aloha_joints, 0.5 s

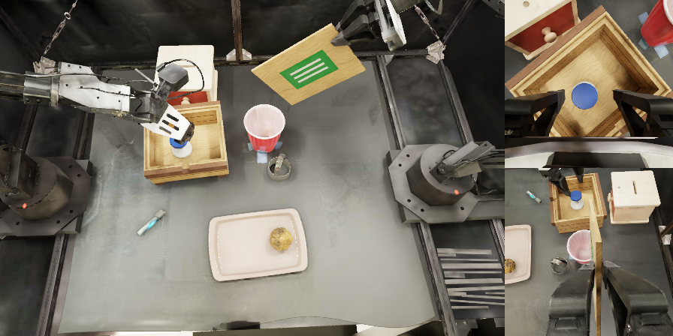R joints -59 -30 24 47 70 -65, 168 -193 344, -1 79 -62, 100 0 -1, 5. L joints 9 -8 37 24 45 -61, 120 143 122, 32 -26 -91, -56 -83 4, 62. Camera -319 -28 818, 43 0 -90, -3 -100 -1
[0.164, -0.147, 0.642, 0.420, 0.790, -1.067, 0.99, -1.038, -0.525, 0.427, 0.815, 1.217, -1.127, 0.09]

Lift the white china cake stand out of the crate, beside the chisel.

[0.167, -0.068, 0.685, 0.445, 0.712, -1.105, 1.00, -1.038, -0.525, 0.427, 0.815, 1.217, -1.127, 0.00]
